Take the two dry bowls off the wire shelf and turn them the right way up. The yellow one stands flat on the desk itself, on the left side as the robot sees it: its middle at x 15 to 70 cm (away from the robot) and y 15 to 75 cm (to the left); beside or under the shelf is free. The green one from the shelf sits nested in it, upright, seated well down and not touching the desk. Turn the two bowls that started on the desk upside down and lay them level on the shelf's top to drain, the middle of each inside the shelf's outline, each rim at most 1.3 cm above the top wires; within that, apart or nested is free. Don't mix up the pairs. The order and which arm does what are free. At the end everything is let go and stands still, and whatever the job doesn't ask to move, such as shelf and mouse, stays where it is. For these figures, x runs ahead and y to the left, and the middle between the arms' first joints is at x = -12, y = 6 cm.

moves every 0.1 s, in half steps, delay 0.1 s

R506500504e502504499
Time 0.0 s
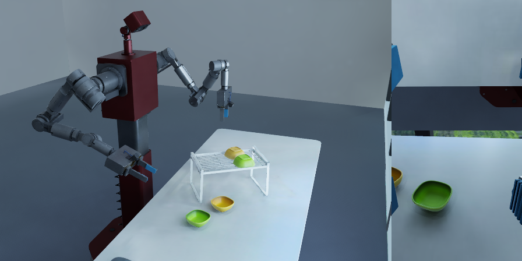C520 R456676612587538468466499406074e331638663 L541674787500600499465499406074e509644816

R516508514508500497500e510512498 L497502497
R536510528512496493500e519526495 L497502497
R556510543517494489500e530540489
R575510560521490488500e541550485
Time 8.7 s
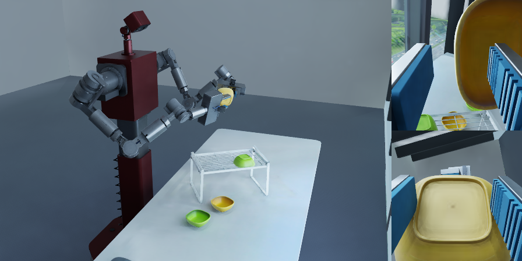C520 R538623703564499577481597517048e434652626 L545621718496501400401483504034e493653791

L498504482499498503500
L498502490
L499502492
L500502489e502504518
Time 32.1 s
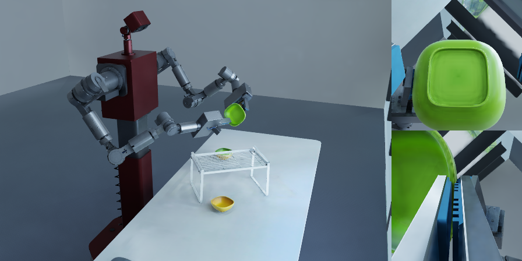C520 R539641682581507558457574551002e418662627 L552637691501530405567429478071e503645790

L495500491
L495500493
L497498492e509498512
L497498492e510498516
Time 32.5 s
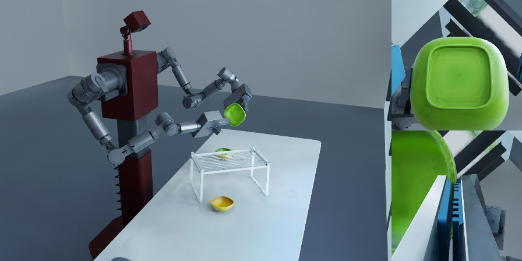C520 R539641682581507558457574551002e418662627 L551637689501529404567429479071e502646790

L495500493
L495500493
L498500494498500501500
L499500496
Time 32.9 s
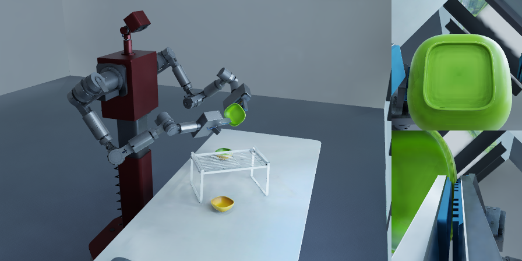C520 R539641682581507558457574551002e418662627 L551636688501528404567429479071e504645792

L499500496e509498514
L498500494e510496516
L496500495
L499500496
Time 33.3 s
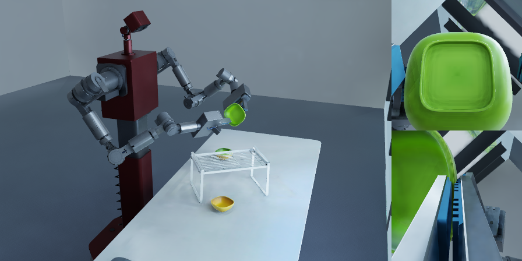C520 R539641682581507558457574551002e418662627 L550636687501528404567429480071e504645793

L499500496
L499500496
L499500496
L499500496
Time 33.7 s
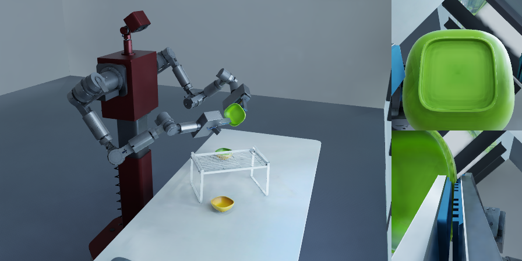C520 R539641682581507558457574551002e418662627 L550636686501528404567429480071e504645793

L499498496e508496510
L499500496e509496512
L497502497
hold
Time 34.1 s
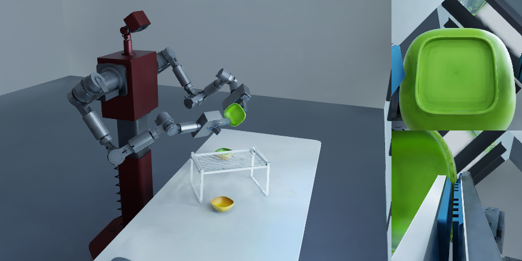C520 R539641682581507558457574551002e418662627 L550636685501528404567429480071e505645794

L499500498500500500460
L500500500500500500460
L500500500500500500460
L500500500500500500460
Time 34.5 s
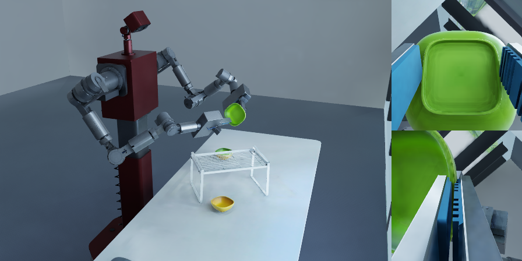C520 R539641682581506558457574552002e418662627 L550636685501528404567429480048e505645794

L500500500500500500460
L500500500500500500460
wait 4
R500500500500500500534
R500500500500500500534
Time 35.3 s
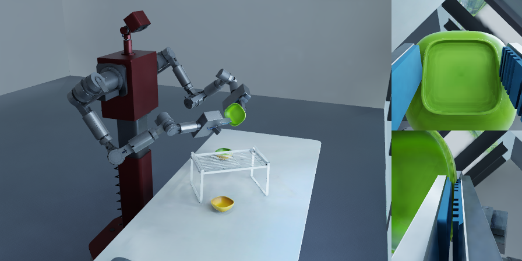C520 R539641682581506558457574552011e418662627 L550636685501528404567429480048e505645794

R500498500500502500515
hold
hold
hold
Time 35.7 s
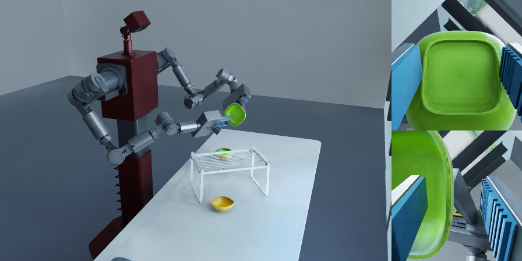C520 R539641682581507558457574552034e418662627 L550636685501528404567429480048e505645794

R492492490
R482484481
R470474470
R460468461
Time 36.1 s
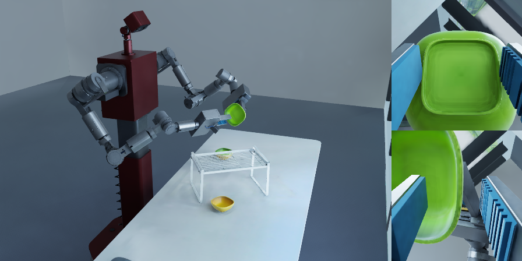C520 R536638680581506558457574552034e417662625 L550636685501528404567429480048e505645794

R462468460
R466472464
R476480475
R485486482
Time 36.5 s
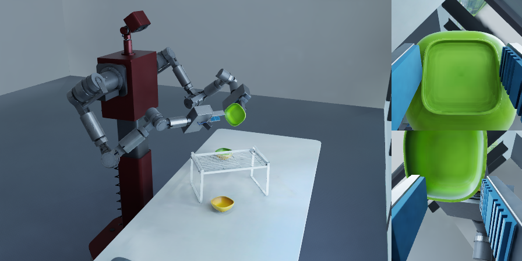C520 R528632673581506558457574552034e413662620 L550636685501528404567429480048e505645794

R493494492
hold
hold
hold
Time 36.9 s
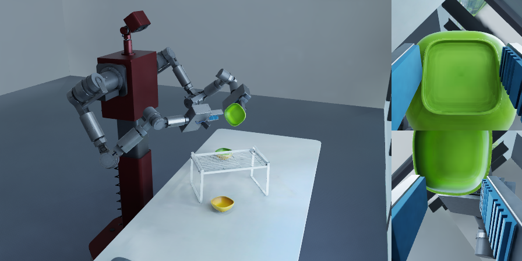C520 R526630670581506558457574552034e412662618 L550636685501528404567429480048e505645794

L499506498502502495490e502498499
L495528493510506481490e504496499
L493552492521510465490e505494496
L493572492531514450490e506492494
L494586494537520438490e508490493
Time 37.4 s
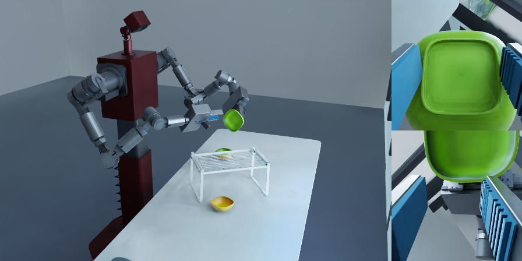C520 R526630670581506558457574552034e412662619 L549641684501535406556422472048e506644793

L498594501542528427490e508488493
L505592507548534421490e509486490
L516582514549536418490e509486488
L521570518549538418490e507488491
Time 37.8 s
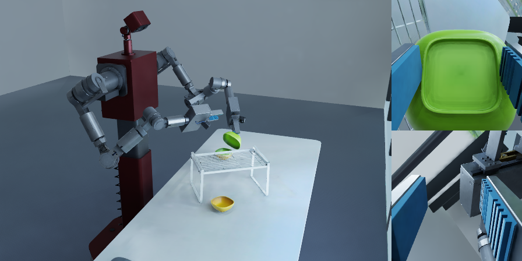C520 R526630670581506558457574552035e412662619 L549661684510561421501421439048e507642792

L524556519548540421490e507490491
L528540518546540426490e505490492
L527524516541538436490e504492492
L523514511534532447490e504494494
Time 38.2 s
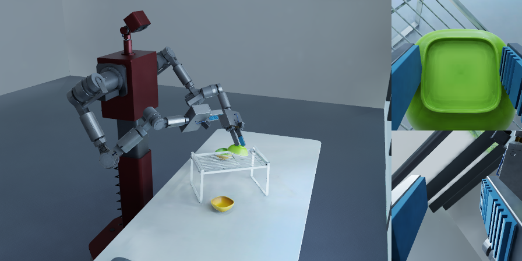C520 R526630670581506558457574552035e412662619 L554675688533575442438471427048e509639789

L517506507524522460490e503494497
L508502504513514476490e502498499
L503500501505504492490e499498498
hold
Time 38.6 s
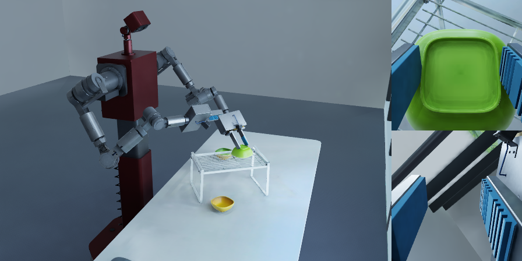C520 R526630670581506558457574552035e412662619 L557676689543574448424499435048e510638789

hold
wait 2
R503508497496500499500e503498497
R515534488486500503500e508496499
R528568477473502508500e516496503
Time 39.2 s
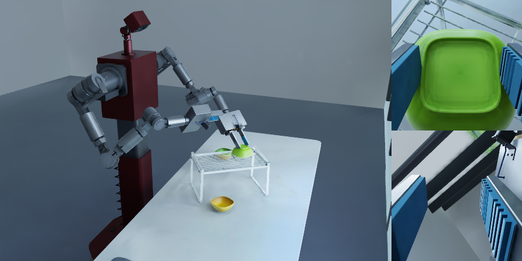C520 R527632670581509557457575550035e412661619 L557676689544574448424500435048e510638789

R535596468461502510500e521494505
R536620457452500513500e524494506
R528638449447496517500e528492507
R519650440442492521500e531490508
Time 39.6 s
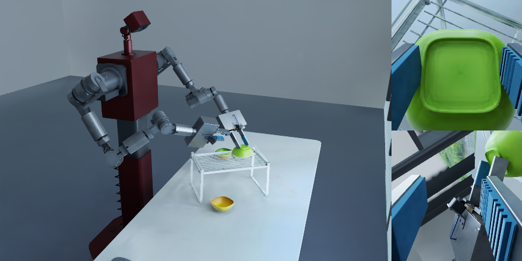C520 R534656662580534550450583524035e417660619 L557676689544574448424500435048e510638789

R504652435441486524500e533488509
R487648435442482527500e533488509
R472638434445478531500e533486509
R456626433452474532500e531486510
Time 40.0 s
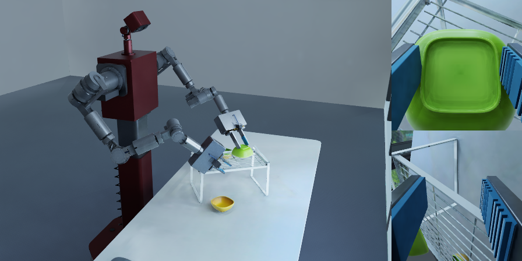C520 R535685649568564537436576486035e423658621 L557676689544574448424500435048e510638789

R448606440460474531500e529486509
R447586449466476529500e524488508
R451564458473478527500e522488507
R461544469482482519500e517490505
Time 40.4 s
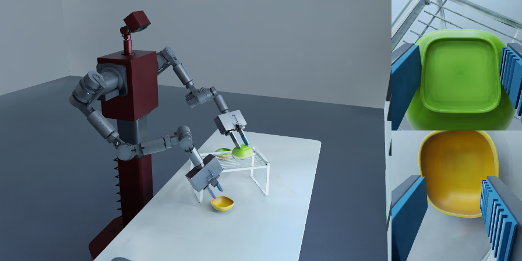C520 R524709635543587523427549452035e429655623 L557676689544574448424500435048e510638789

R477522483491490510500e508496504
R492508495e503498501
hold
hold
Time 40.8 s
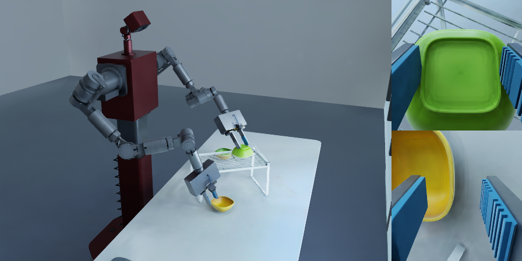C520 R519716631533593518428537442035e431654624 L557676689544574448424500435048e510638789

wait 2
R505508502 L499506503
R508518505500498500500 L499512503
R509520507500496500500 L498514501
R508520505 L498514501501502502490e472526487
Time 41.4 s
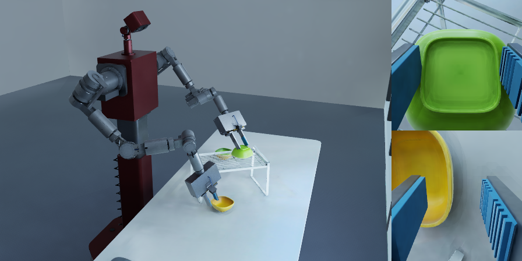C520 R520718631533593518428537441035e431654624 L557677689544574448424500435048e509639789

R510520505500496500500 L498516501e469530486
R508520505 L496516501
R506516506 L498514501
R506516506 L500512500
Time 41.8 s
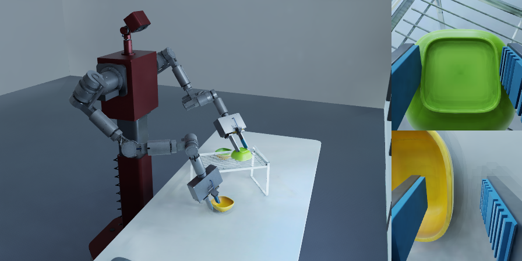C520 R521723632532593519430537439035e433653626 L556680689543574448424499436048e505643787

R506512504 L499508498e487512492
R503510503 L500506500e484512491
R503506501500500500465 L498506501500500500525
R501500502500500500465 L500502500502500499525
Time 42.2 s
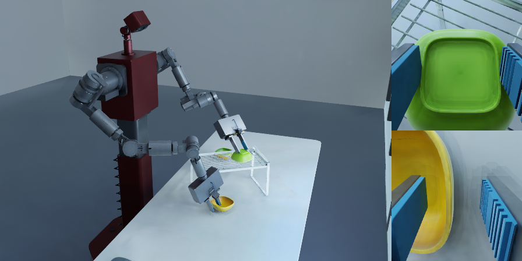C520 R522725633532593519430537439023e434652627 L557682690543574449424500435053e503645787

R501498502500500500489 L500500500500500500515
hold
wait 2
R499492498
R499484498
